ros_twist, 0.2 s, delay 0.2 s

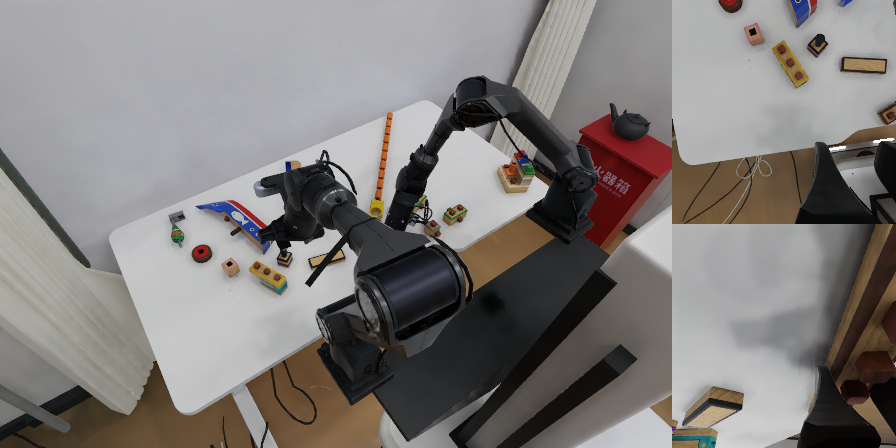R 208 32 18, -18 46 -87, -93 -37 0, 31. L 193 292 297, 33 1 -94, -17 -98 -7, 37. Camera -257 508 932, 53 -37 -77, -57 -82 0

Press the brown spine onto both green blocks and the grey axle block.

right_twist: {linear: {x: 0.048, y: -0.092, z: 0.120}, angular: {x: -0.04, y: -0.03, z: -0.10}}
right_gripper: {position: 0.000}
left_twist: {linear: {x: 0.000, y: 0.000, z: 0.000}, angular: {x: 0.00, y: 0.00, z: 0.00}}
left_gripper: {position: 0.036}
